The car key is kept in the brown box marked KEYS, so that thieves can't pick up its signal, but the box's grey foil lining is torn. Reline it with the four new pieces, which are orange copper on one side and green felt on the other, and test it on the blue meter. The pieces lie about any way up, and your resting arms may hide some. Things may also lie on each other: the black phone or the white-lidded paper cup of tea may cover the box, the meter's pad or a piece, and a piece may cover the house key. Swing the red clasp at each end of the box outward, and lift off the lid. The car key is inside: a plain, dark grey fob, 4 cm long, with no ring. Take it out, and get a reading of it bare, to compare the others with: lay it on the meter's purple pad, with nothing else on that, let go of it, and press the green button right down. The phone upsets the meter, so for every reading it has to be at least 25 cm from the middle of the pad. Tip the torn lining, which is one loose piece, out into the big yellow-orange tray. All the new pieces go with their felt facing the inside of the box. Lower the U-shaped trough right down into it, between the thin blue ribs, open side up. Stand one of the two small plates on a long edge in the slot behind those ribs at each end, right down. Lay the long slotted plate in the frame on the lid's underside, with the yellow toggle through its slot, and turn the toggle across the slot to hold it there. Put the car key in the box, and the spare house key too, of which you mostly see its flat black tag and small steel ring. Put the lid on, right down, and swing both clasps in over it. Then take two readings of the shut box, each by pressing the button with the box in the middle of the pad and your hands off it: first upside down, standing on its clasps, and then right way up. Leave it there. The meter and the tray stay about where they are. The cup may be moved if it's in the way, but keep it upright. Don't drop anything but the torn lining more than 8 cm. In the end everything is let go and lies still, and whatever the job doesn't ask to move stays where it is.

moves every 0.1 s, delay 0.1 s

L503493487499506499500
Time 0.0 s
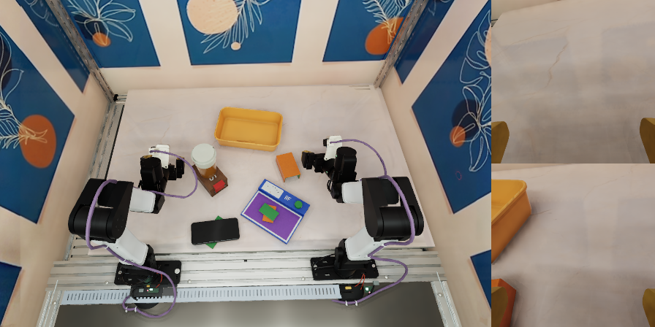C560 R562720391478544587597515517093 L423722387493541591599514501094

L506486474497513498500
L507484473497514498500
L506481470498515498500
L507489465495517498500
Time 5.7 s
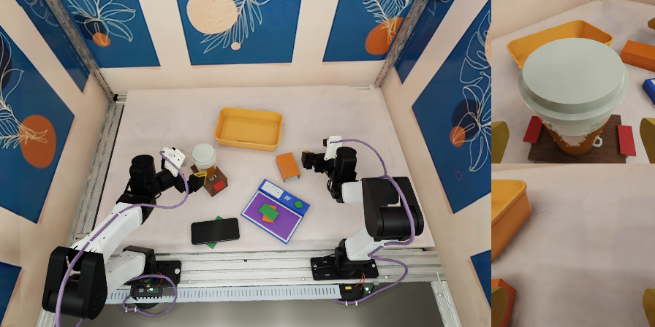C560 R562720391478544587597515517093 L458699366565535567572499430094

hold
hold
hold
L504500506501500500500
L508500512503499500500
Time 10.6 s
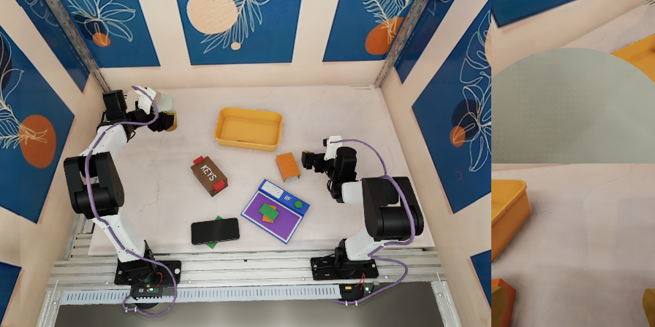C560 R562720391478544587597515517093 L429692418562540567574497433075

L486491519506507498500
L484495520506506498500
L483497520506506498500
L487494518506507498500
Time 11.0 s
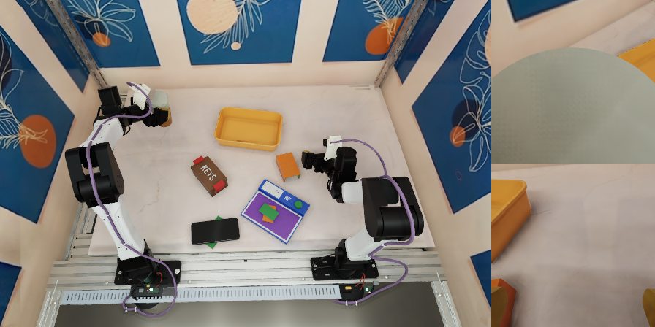C560 R562720391478544587597515517093 L422696427562540567574497433075

L485498519506506498500
L483501519505506498500
L486499517506506498500
L486501516505506498500
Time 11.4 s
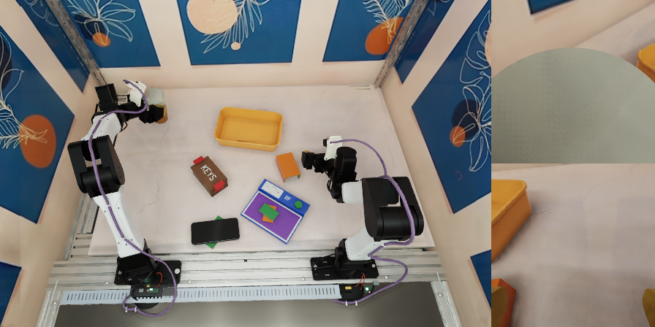C560 R562720391478544587597515517093 L416701434562540568575497434075

L488500513505506498500
L490496514506507498500
L492494511506507497500
L495493506505507497500
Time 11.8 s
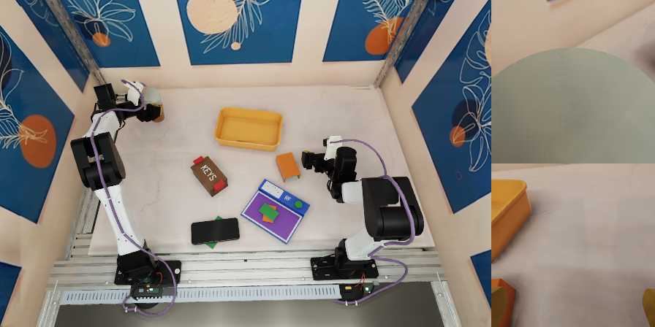C560 R562720391478544587597515517093 L410707441561540568575498434075

L498493502505506497500
L500492500505506497500
L501492500506507497500
L500492501506507497500
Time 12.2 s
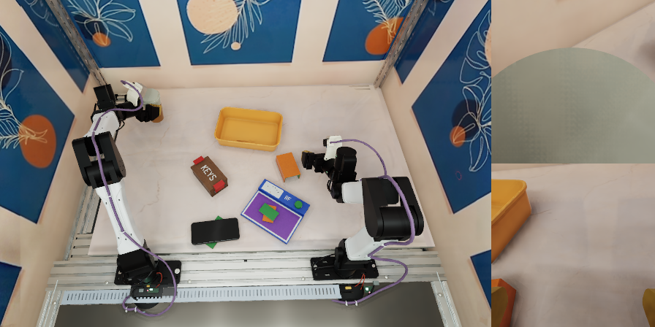C560 R562720391478544587597515517093 L409710442561540568575496434075

L499491502507506498500
L498490503507506498500
L499486502507506498500
L500483502508506498500
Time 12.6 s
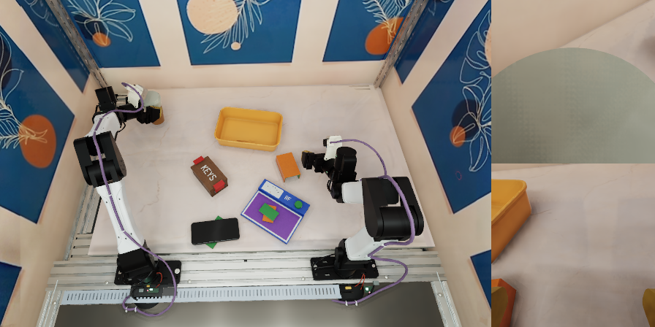C560 R562720391478544587597515517093 L408713443562541567575495434075

L501481500508506498500
L501481499508506498500
L501481499508506498500
L501481499507506498500
L501482500507505498500
